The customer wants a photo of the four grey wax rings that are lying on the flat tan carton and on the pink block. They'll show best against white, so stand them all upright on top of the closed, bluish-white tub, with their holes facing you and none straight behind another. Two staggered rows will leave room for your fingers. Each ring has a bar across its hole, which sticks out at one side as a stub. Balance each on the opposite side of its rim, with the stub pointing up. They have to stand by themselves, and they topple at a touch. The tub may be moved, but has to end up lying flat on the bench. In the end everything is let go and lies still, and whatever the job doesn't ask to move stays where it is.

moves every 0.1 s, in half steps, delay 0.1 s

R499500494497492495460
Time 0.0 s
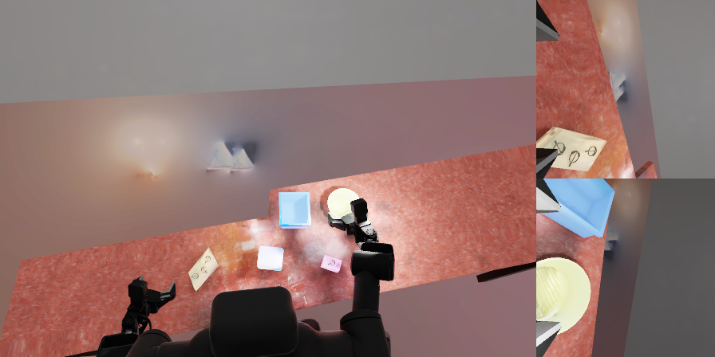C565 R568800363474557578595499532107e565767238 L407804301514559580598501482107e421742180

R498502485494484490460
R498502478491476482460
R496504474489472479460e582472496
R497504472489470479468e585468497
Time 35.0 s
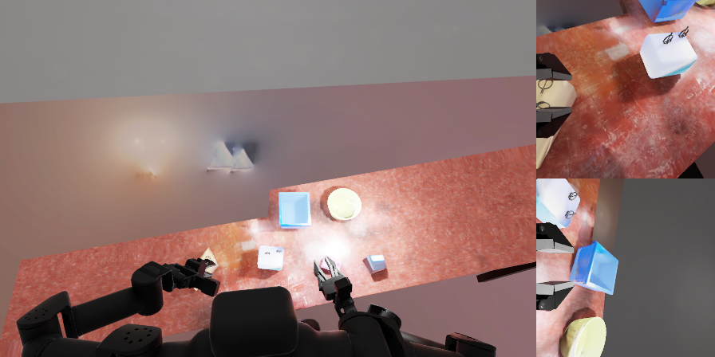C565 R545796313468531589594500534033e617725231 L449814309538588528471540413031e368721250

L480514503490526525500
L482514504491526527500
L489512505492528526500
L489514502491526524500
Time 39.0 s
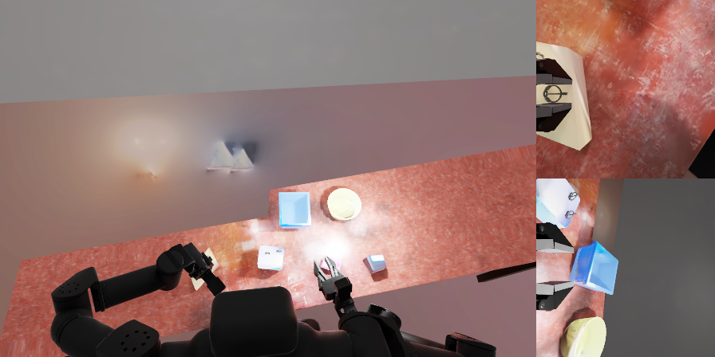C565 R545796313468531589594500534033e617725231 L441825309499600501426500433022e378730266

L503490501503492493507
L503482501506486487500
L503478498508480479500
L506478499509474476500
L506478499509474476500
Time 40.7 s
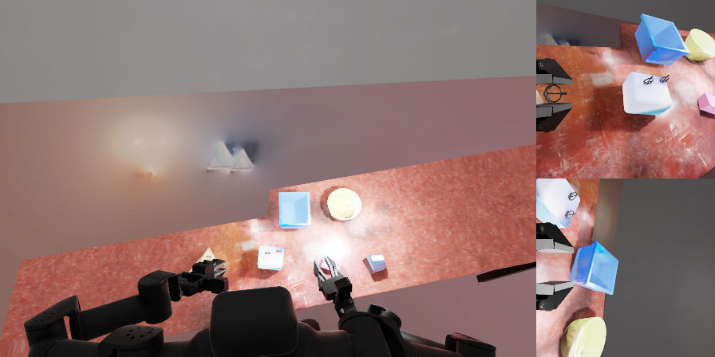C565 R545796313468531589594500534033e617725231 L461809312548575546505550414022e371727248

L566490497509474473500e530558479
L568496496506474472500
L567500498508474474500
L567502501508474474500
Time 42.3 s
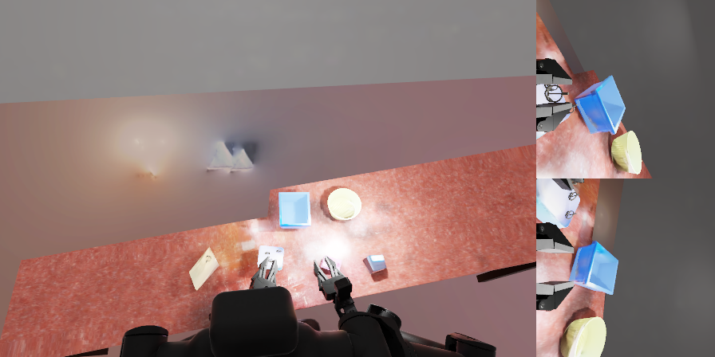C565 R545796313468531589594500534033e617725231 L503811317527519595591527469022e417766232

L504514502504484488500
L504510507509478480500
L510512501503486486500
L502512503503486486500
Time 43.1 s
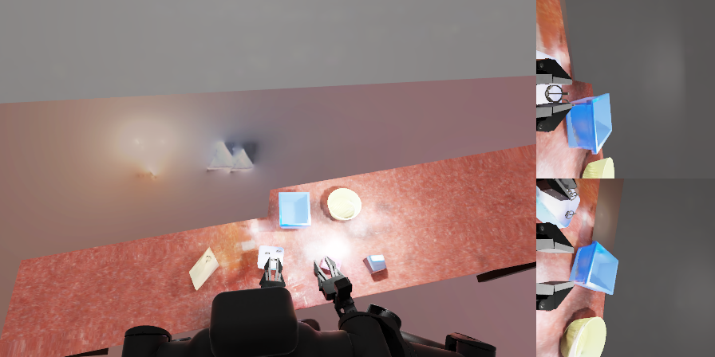C565 R545796313468531589594500534033e617725231 L505814318506506600600505494022e438770233

L500508504503490493500e531500530
L505502504
hold
hold
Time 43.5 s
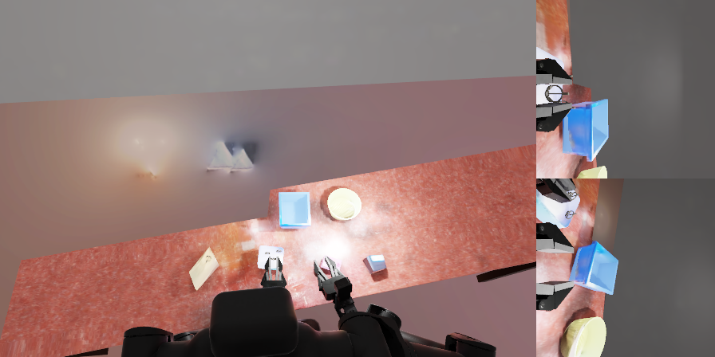C565 R545796313468531589594500534033e617725231 L505816319501504600600501499022e443769237

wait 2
L502502499
L500506500
L500508500
L500506500
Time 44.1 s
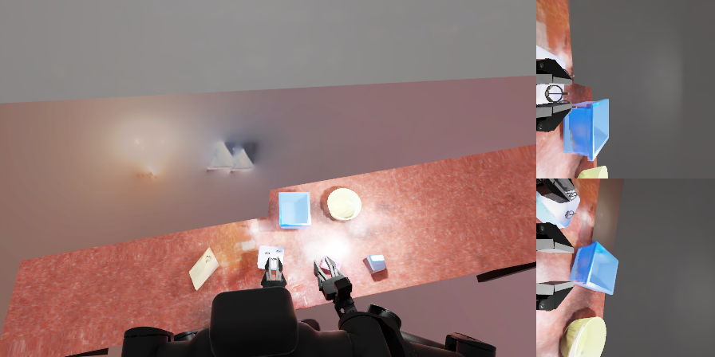C565 R545796313468531589594500534033e617725231 L505816319501504600600501499022e444769237

L500504500
L500504500e499500517
L500506500e498500520
L503502501
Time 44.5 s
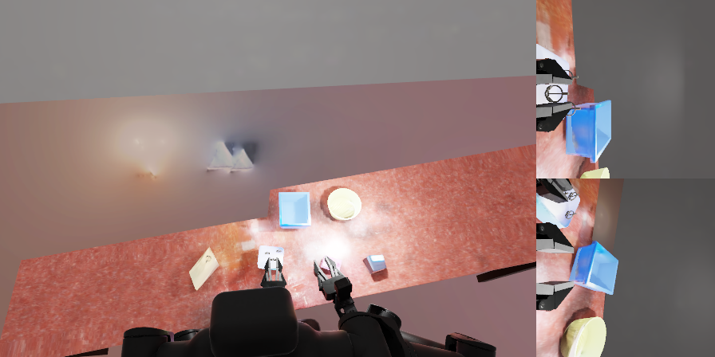C565 R545796313468531589594500534033e617725231 L505817319500505600600501500022e445769239

L500504500
L500506500
L500500500
hold
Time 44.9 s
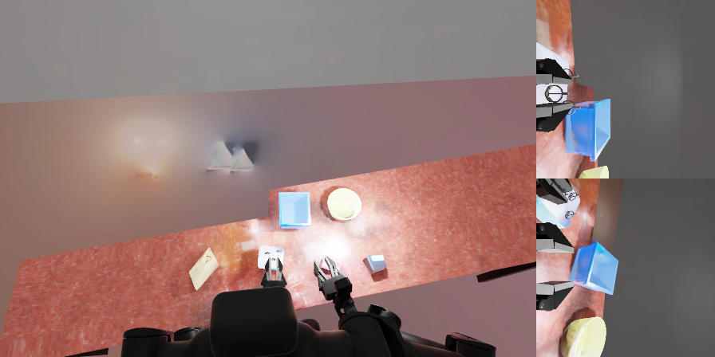C565 R545796313468531589594500534033e617725231 L506818319501504600600501499022e445769240

hold
hold
hold
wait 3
L500500500502500499514
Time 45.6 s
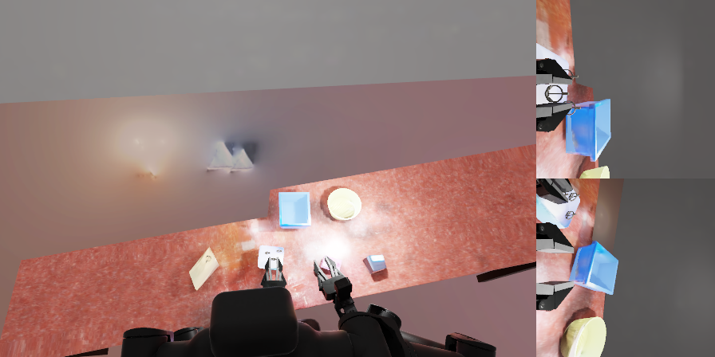C565 R545796313468531589594500534033e617725231 L505818319501504600600501499022e445769240

L500500500502500499513
L503500501500500500508
L502498503
hold
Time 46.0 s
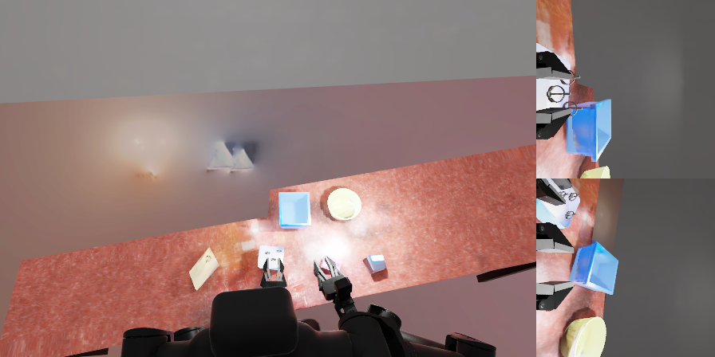C565 R545796313468531589594500534033e617725231 L505818319501504600600501499034e445769240

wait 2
L501494494
L502490485
L500480469
L499470461
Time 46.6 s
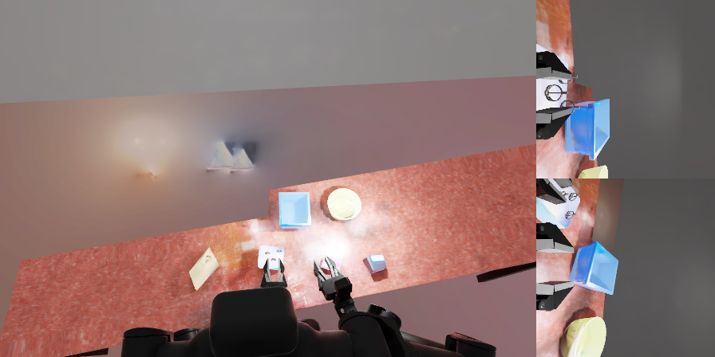C565 R545796313468531589594500534033e617725231 L505816317500504600600501500034e443769239

L500480474
L501494490
hold
hold
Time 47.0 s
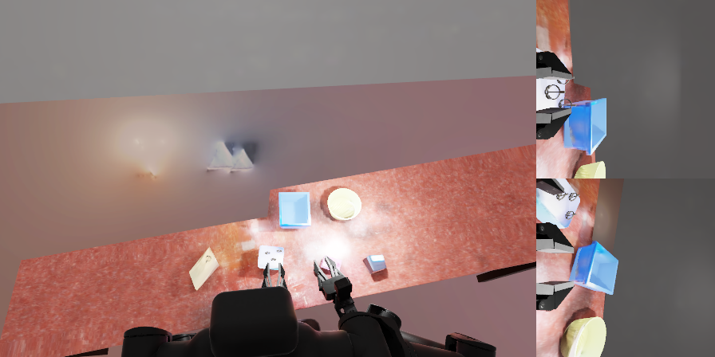C565 R545796313468531589594500534033e617725231 L506813313501504600600501499034e439770236

hold
L499496498501506506500
L499492498504514514500
L499492498505522520500
L498490501508526524500
L496488500509528525500
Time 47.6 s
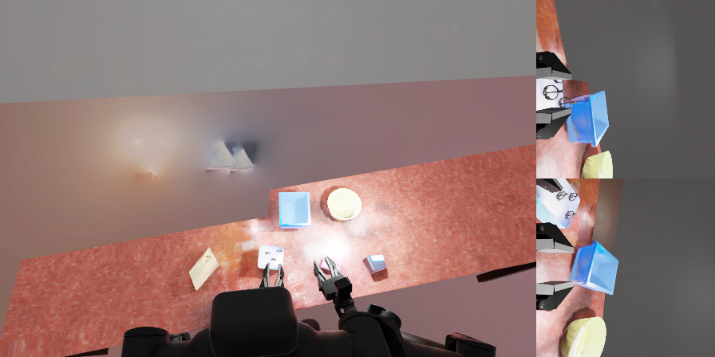C565 R545796313468531589594500534033e617725231 L506812313512502599598513488034e431769236

L496488500507528526500
L494488499507526526500
L493486500509526525500
L491488501509528525500
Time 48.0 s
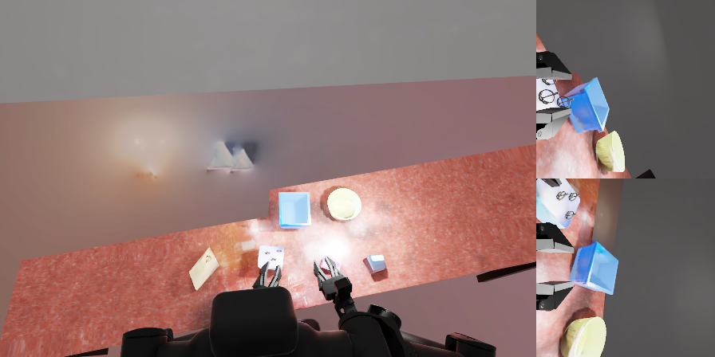C565 R545796313468531589594500534033e617725231 L505810312531502595590532470034e417767239

L488488503509528525500
L485488502509528525500
L485488502507528526500
L480490503507526526500
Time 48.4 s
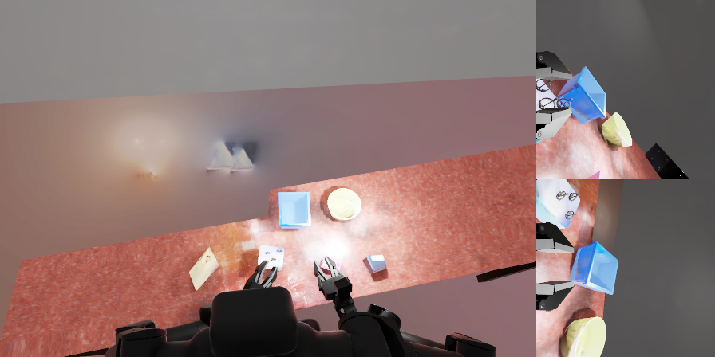C565 R545796313468531589594500534033e617725231 L502809312550505586573550454034e405762243

L478488502509526525500
L473490502509528525500
L471490506509528525500
L465492508510526527500e452460511
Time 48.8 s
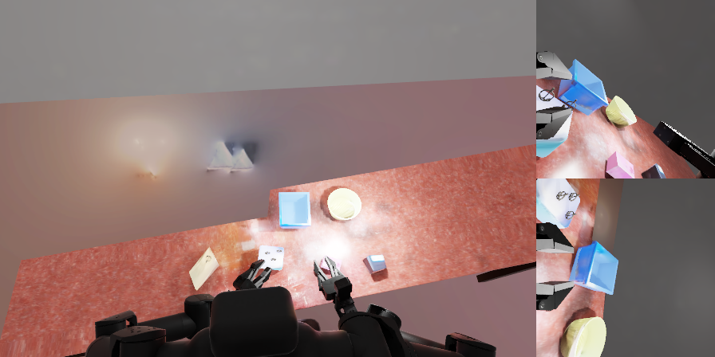C565 R545796313468531589594500534033e617725231 L498807312565512575552565445034e394754248

L464492506508526528500e455460507
L459494509507526526500
L458492512509526525500
L454494510510526527500
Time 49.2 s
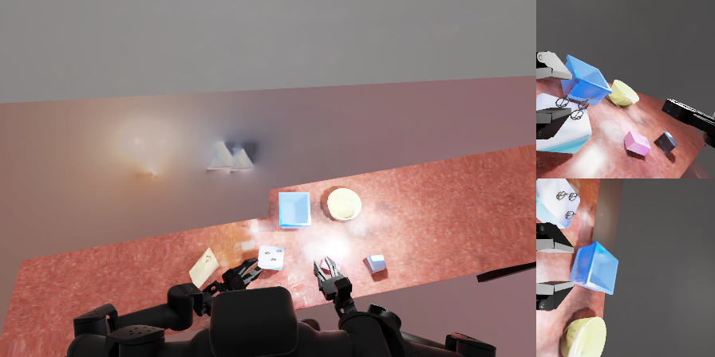C565 R545796313468531589594500534033e617725231 L490807313576523561526576440034e384746250

L453496508509526525500
L450498510509526525500
L448500511510526527500
L446504512508526528500
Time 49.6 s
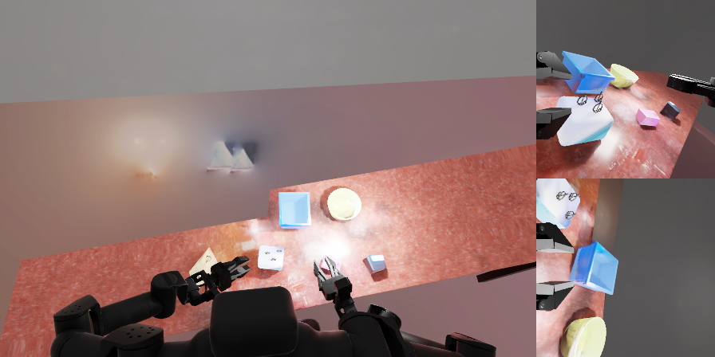C565 R545796313468531589594500534033e617725231 L481807313581535547499582442034e377736253

L446504512507528526500
L445504513509528525500
L443506514510526527500
L447508514508526528500
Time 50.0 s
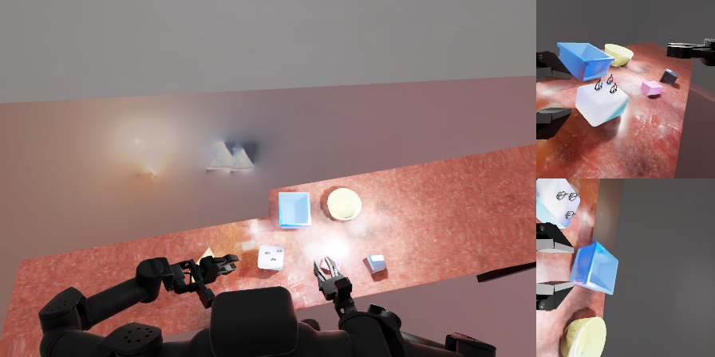C565 R545796313468531589594500534033e617725231 L472808314582547534474582449034e374730255

L449508513508526528500
L452508513510526527500
L454510512509526525500
L458510512507526526500
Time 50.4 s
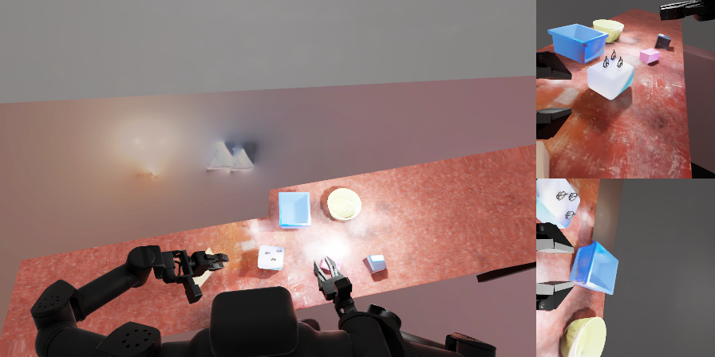C565 R545796313468531589594500534033e617725231 L460810315575563519446576463034e372725259

L460510511507526526500e505498516
L467510511509526525500e508502516
L470510512509526525500
L473508510509526525500
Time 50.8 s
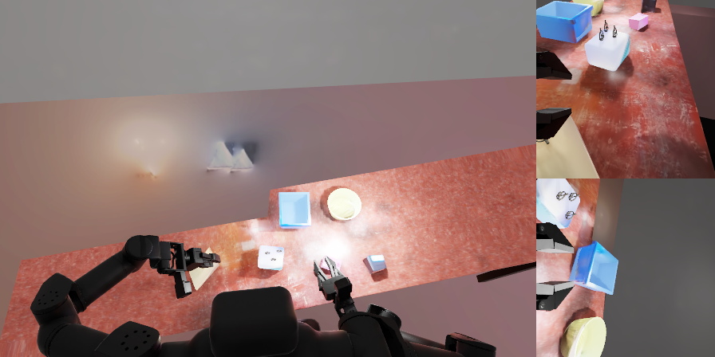C565 R545796313468531589594500534033e617725231 L452813316564576509426564479034e373724263

L474510511509526525500
L478512506507528526500
L483510506507528526500
L485510507507526526500
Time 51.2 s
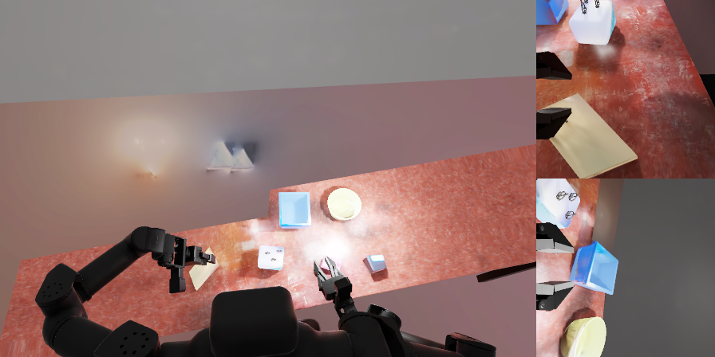C565 R545796313468531589594500534033e617725231 L446816317549587502413549499034e376724268

L487510506507526526500
L489510505509528525500
L490510504509528525500
L494508501507528526500
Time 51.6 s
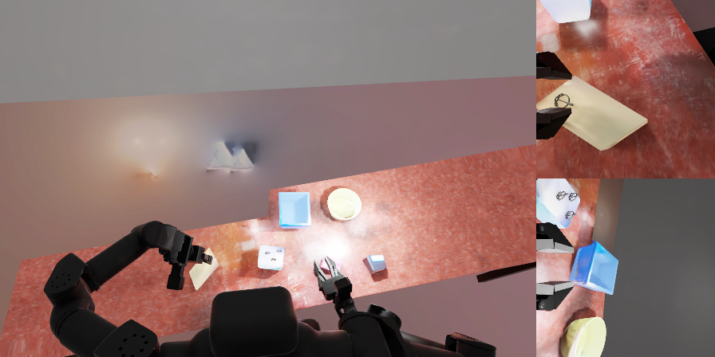C565 R545796313468531589594500534033e617725231 L443819318531595499407530519034e379724274

L497508502507528526500
L501504502504516514500
L501504502504516514500
L494508501505524523500
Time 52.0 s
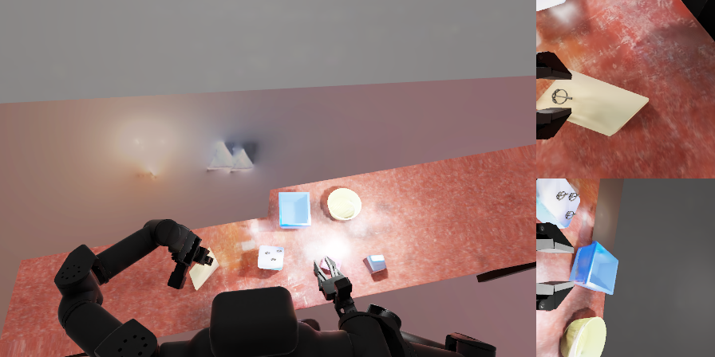C565 R545796313468531589594500534033e617725231 L442820318515599499407515535034e383725279

L501510502505524520500
L499510503504518518500e524516516
L497506499502510511500e513514506
L504502500
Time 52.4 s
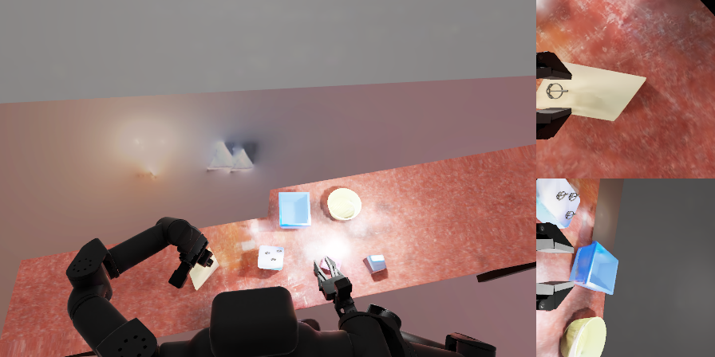C565 R545796313468531589594500534033e617725231 L441822318501600501412501548034e388727283

hold
hold
L501504502500498500500
L503506505
L506508506500496500500
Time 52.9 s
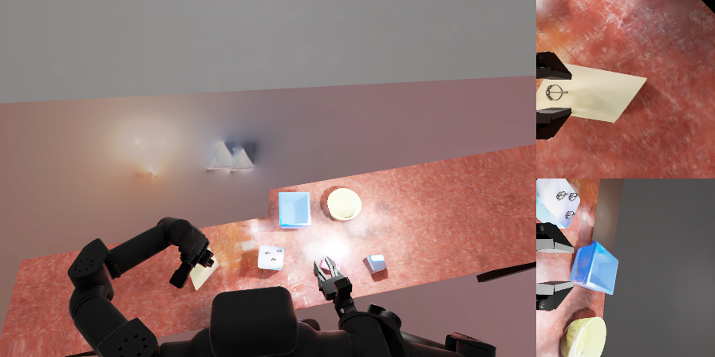C565 R545796313468531589594500534033e617725231 L441823318501600501412500548034e388727283

L506508506500494500500
L504508502
L501508502
L501508502
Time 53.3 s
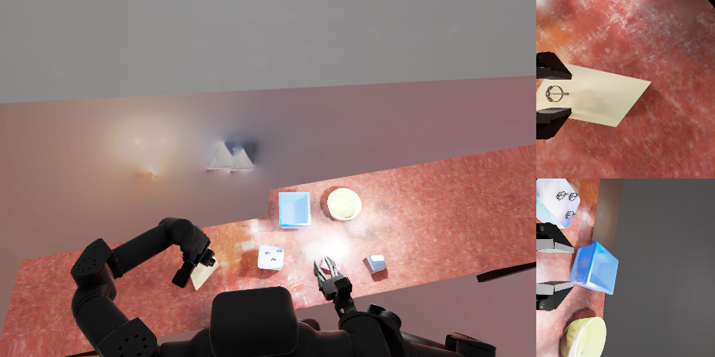C565 R545796313468531589594500534033e617725231 L442824319501600501411500546034e389728283

L500508500
L500508500
L500508500
L502510499
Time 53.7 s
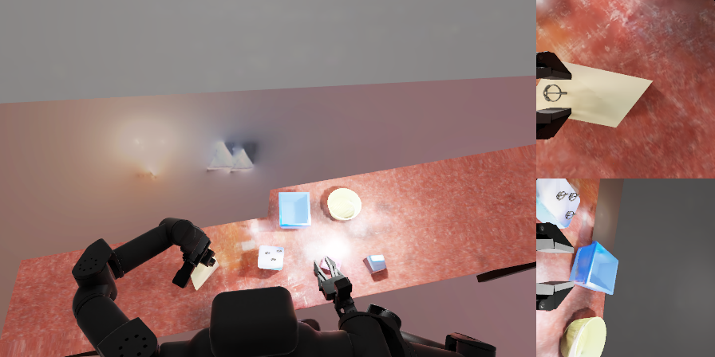C565 R545796313468531589594500534033e617725231 L442826319501600501411500546034e390729283

L502510499
L500500500
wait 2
L499498498
L499496498
hold
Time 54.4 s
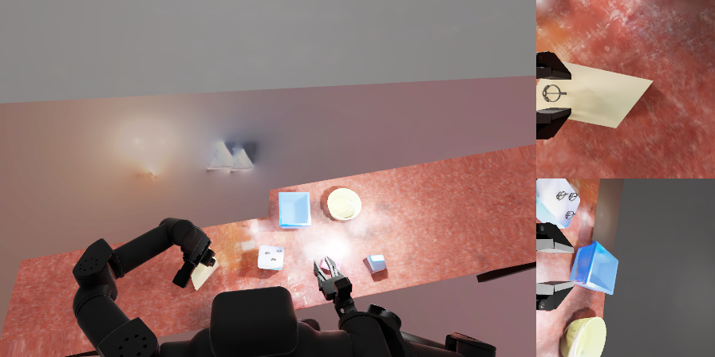C565 R545796313468531589594500534033e617725231 L442826319501600501411500546034e390729284

hold
hold
L498498501500500500495
L498498501500500500495
L500500500500500500494
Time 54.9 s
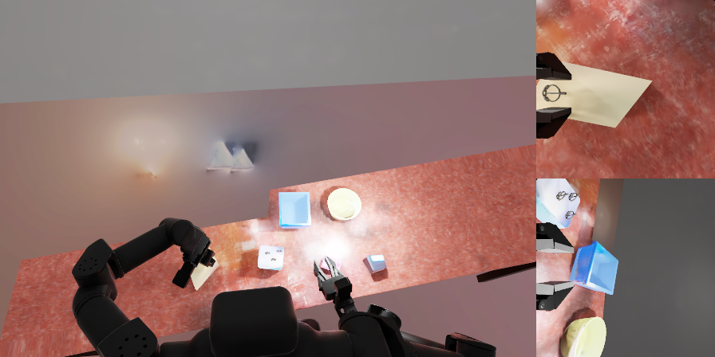C565 R545796313468531589594500534033e617725231 L442825319501600501411500546031e390729283

L500500500500500500494
L500500500500500500494
L500500500500500500494
L500500500500500500494
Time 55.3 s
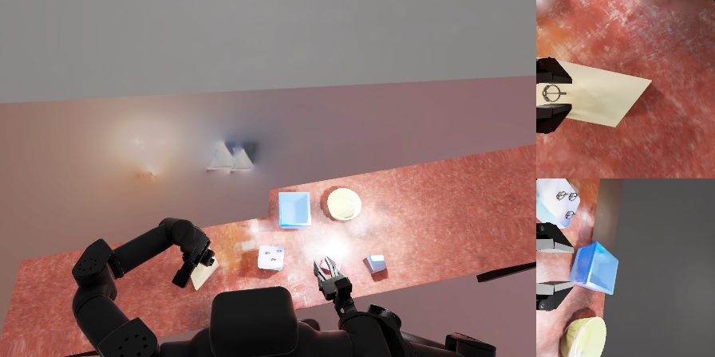C565 R545796313468531589594500534033e617725231 L442825319501600501411500546023e390729283

L500500500500500500494
L500500500500500500495
L500500500500500500495
L502492499497494492507
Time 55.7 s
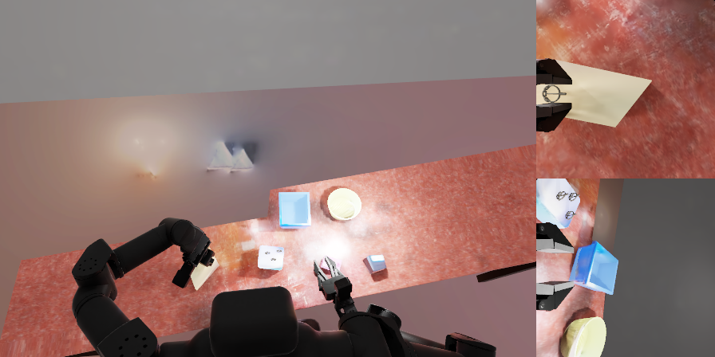C565 R545796313468531589594500534033e617725231 L442825319501600501411500546022e390729283

L503486501496486486500
L501484502497478480500
L504486500496474474500
L503486498495472473500
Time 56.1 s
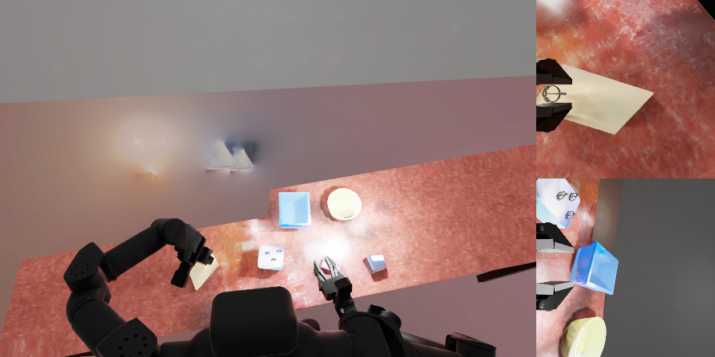C565 R545796313468531589594500534033e617725231 L443823319513599500407513535022e386727280

L504484500495472473500
L505484497493474474500
L506484499493472474500
L509486499493472474500
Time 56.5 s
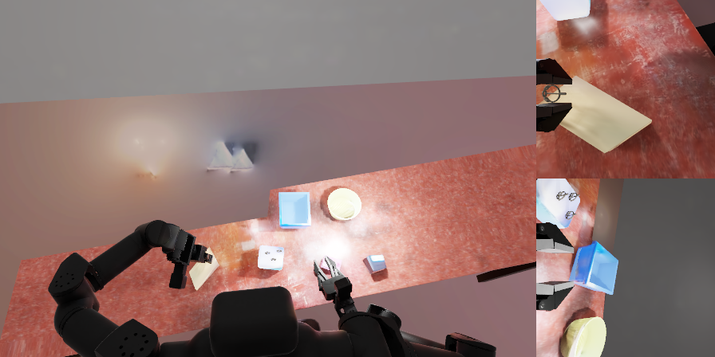C565 R545796313468531589594500534033e617725231 L445819319533594500407533515022e380726273

L508486497493474474500
L510484496495472473500
L512484497496472474500
L516486492493474474500
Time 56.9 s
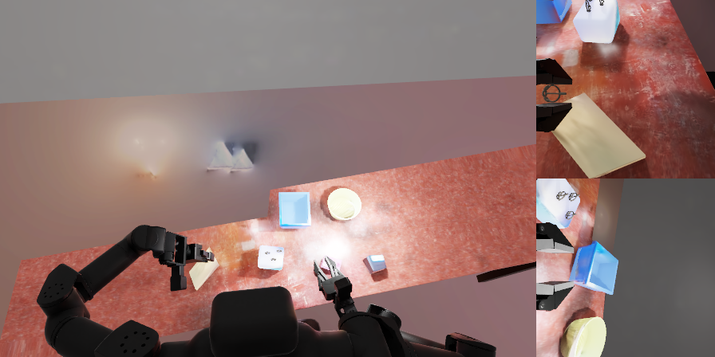C565 R545796313468531589594500534033e617725231 L447815319551586505415552494022e376725267

L519486493493474474500
L520488495493472474500
L524486492493472474500
L525488491493474474500
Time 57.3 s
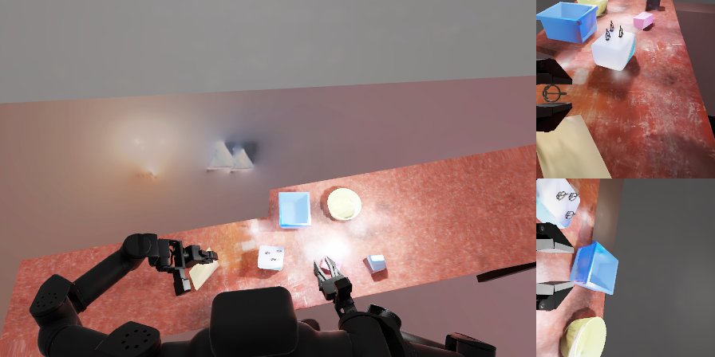C565 R545796313468531589594500534033e617725231 L452812319566574513430567476022e373725261

L530488491493474474500
L532490492493474474500
L534490491493474474500e500518469
L536492490493474474500e503520470
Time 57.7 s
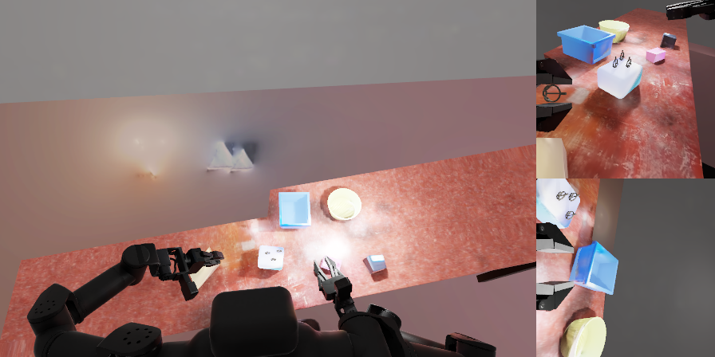C565 R545796313468531589594500534033e617725231 L458808318576561524451577461022e372726256

L539492487494472471500
L542496488492474472500
L544498487493474474500
L545498489493474474500
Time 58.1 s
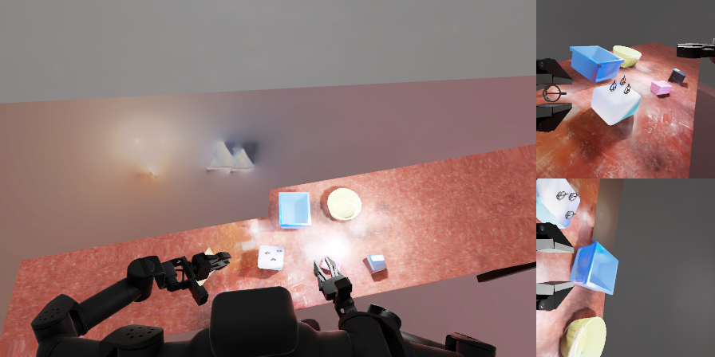C565 R545796313468531589594500534033e617725231 L466806317580546539476583450022e373730251

L547500485492474472500
L546502488492474472500
L546504488492474472500
L543504490492474472500
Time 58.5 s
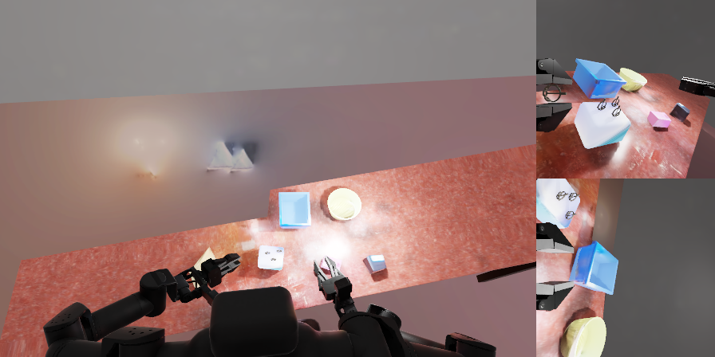C565 R545796313468531589594500534033e617725231 L474806317579532553504583444022e376737247

L540506489492474472500
L538510493493474474500
L538510493493474474500
L535510495493474474500
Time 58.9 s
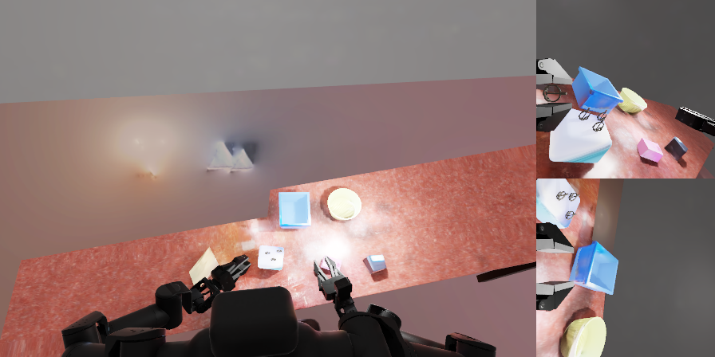C565 R545796313468531589594500534033e617725231 L483806316572518567532577444022e383746244

L530512495493474474500e549548469
L527514498493472474500e553546467
L523514500492472472500
L522512501492474472500
